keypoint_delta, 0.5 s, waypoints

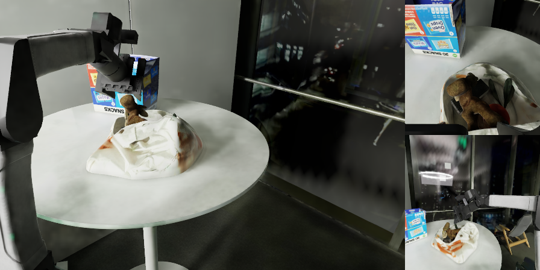R -206 244 749, 8 52 85, 99 2 -11, 74. Camera 442, 2 43 90, 100 -5 0

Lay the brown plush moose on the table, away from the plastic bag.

R488519536483501493484499509
